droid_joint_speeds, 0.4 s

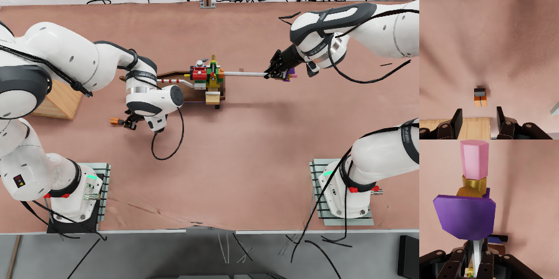R joints 7 -4 22 -148 62 148 67, 403 -238 165, 4 53 -85, -100 4 -3, 17. L joints -58 13 3 -145 34 118 18, 263 353 69, 13 70 -70, -98 18 0, 50. Camera -225 8 1027, 37 -1 -93, -2 -100 0

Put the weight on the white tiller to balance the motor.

[0.00, 0.00, 0.00, 0.00, 0.00, 0.00, 0.00, 1.00, 0.01, 0.07, 0.02, -0.01, 0.04, 0.07, -0.03, 0.44]
